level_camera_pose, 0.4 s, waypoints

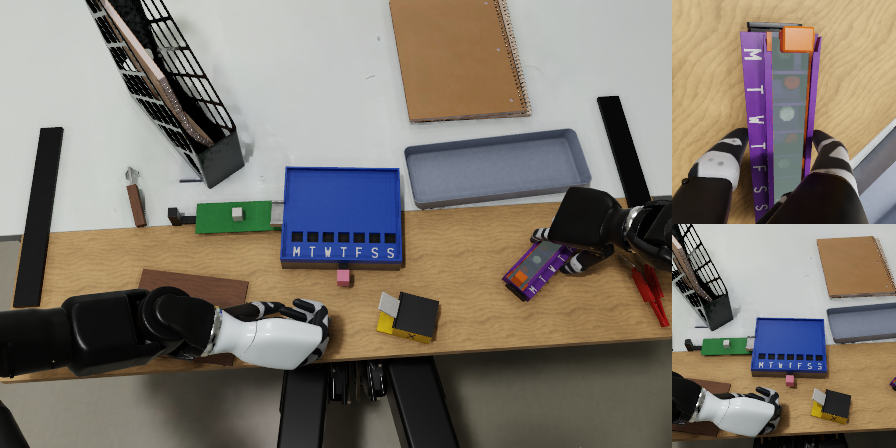R 318 878 366, -13 98 12, -70 -17 69, 50, tips 10 35 210, 15 98 204, -3 54 137, -25 64 135, -47 75 135. L -41 855 251, 33 81 48, 82 0 -57, 65, tips 4 32 180, 14 145 185, 25 88 133, 47 95 126, 69 106 120. Camera 891, 0 91 42, 100 0 0
R579720342487598512430483569050t500500500i500500500m500500500r500500500l500500500 L490714313533581548582500443065t500500500i500500500m500500500r500500500l500500500

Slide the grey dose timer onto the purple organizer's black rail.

R580720341488599511430484570036i500501500 L491719313533582547583499444073
